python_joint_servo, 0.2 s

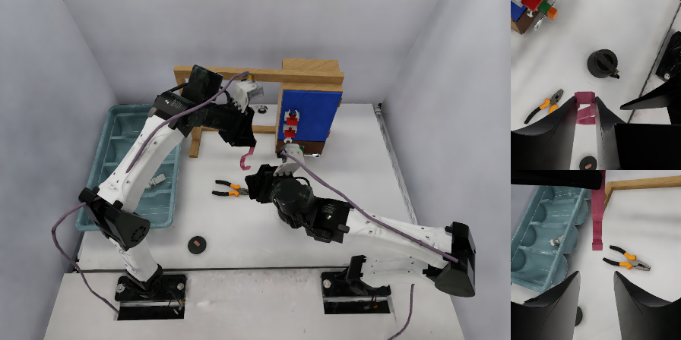R joints 66 65 53 -6 37 38, 224 -5 278, 86 45 -25, 32 -84 -44, 36. L joints -34 101 117 -60 32 9, 308 5 334, 22 -78 -59, -86 -44 26, 20. Camera -167 10 942, 53 -2 -85, -2 -100 1
right.servo_j([1.159, 1.140, 0.921, -0.099, 0.646, 0.666])
right.gripper.move(0.036)
left.servo_j([-0.589, 1.765, 2.043, -1.055, 0.551, 0.152])
left.gripper.move(0.020)

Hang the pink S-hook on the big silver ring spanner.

left.servo_j([-0.588, 1.765, 2.043, -1.055, 0.552, 0.154])
left.gripper.move(0.000)
